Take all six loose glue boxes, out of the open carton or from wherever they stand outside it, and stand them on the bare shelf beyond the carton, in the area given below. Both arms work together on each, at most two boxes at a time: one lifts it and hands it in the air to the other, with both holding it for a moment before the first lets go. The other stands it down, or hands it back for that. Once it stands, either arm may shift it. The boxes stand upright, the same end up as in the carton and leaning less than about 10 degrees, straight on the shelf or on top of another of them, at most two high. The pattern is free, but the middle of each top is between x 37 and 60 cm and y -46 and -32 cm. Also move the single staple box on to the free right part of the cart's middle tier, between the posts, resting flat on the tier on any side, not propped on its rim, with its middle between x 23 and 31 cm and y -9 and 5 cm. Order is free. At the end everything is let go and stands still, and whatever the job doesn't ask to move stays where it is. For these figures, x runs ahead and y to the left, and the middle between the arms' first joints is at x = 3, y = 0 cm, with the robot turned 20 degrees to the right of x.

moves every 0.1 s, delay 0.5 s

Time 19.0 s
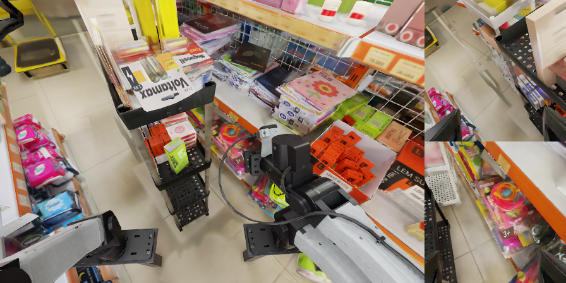C552 R537613330482552583597497523073 L431520312486543589596529501065

R535478504502506495500 L526483512505510493500
R535479501501506495500 L528486513504510493500
R535478501502506494500 L529488513504511493500
R535478499502505494500 L531490512503511494500
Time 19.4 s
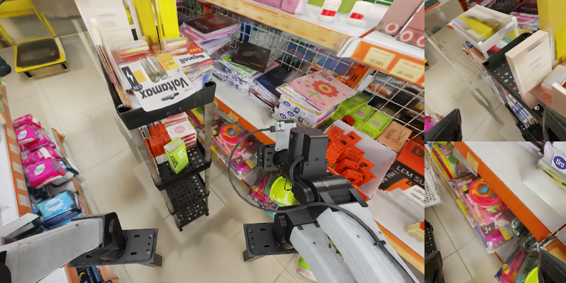C552 R550611332495555583600495509073 L439511315500534594596527491065

R537478497502505494500 L535493511502512494500
R537479496501505494500 L538497512500513494500
R535479495501504493500 L539502513499512495500
R535480494501504493500 L541507513498512496500
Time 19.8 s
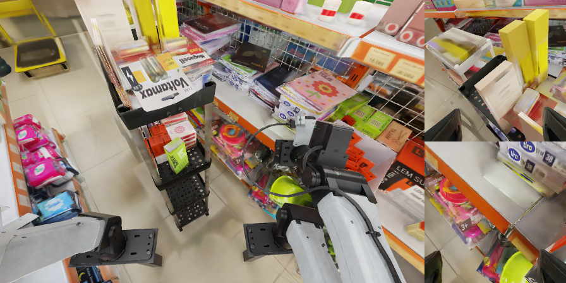C552 R564609332509559580600493494073 L449507319517529594594522476065

R536480493502504493500 L542508511498512496500
R524481496502501493500 L529507508498508497500
R523481495502500493500 L529508505498507497500
R528480492502502493500 L535509504498509497500
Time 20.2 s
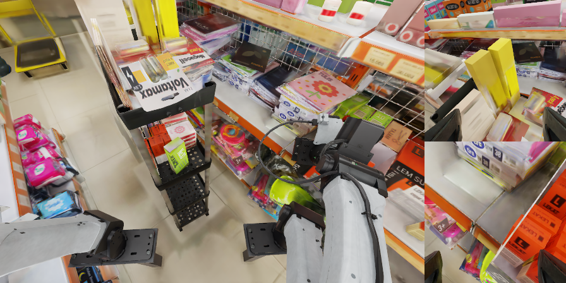C552 R578606329521561576598491480073 L462503322535523591590519461065

R536481488501504493500 L541510503498511496500
R524483493501501493500 L529509503498507497500
R524483492502500493500 L530512502497507498500
R528481489502501492500 L535511499498508497500
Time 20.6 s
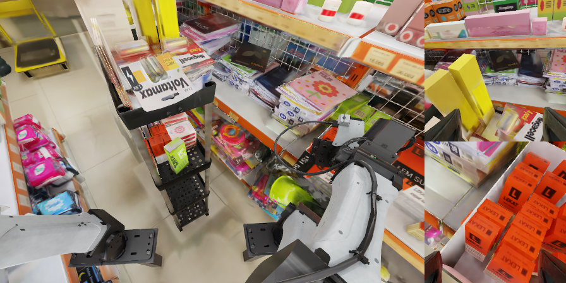C552 R590605326529563572595489472073 L475505326548523585584516448065

R535481486502503492500 L541513499498509497500
R525481492502500492500 L530513500498506498500
R526481491502500492500 L529515499498505498500
R529481487501500491500 L532515496498506497500
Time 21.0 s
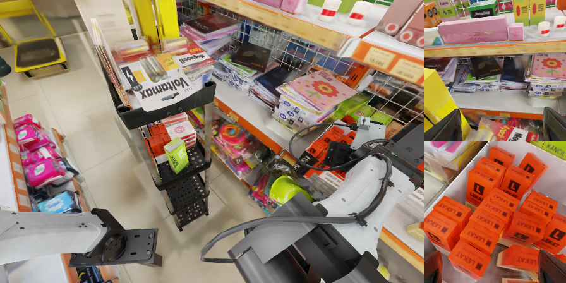C552 R600604321535564569593488464073 L487507327558522578578514439065

R536481483501502491500 L537517493498508497500
R526482489501500491500 L526513495498505498500
R525482488501499491500 L526516493498505498500
R528481484501500491500 L530518492499505497500
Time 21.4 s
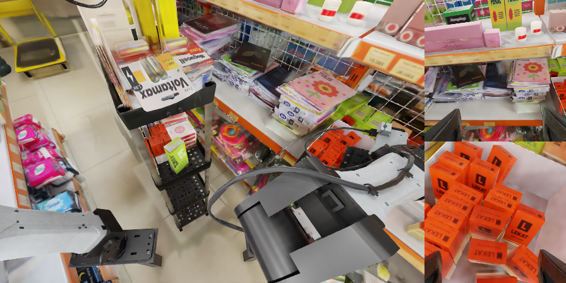C552 R609604316539564566590488458073 L499510326567520572571512431065

R535482480501501491500 L536524489499507497500
R526483487501500492500 L524518492498504498500
R525484486501499492500 L521519490498504497500
R528483483501500492500 L523519488499504496500
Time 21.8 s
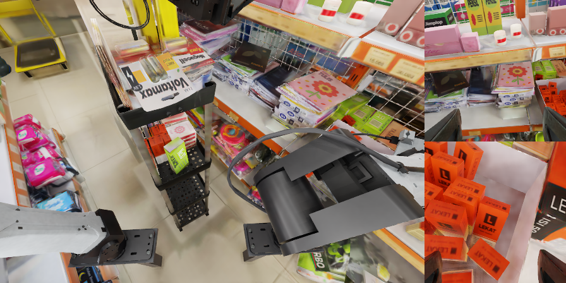C552 R618604310543565563587488453073 L510514324574518565565510424065

R533484477501501492500 L528528485498505497500
R525484485501499492500 L519520489498503498500
R525485484501499491500 L516521489498502497500
R527485481501499492500 L517524488499502496500
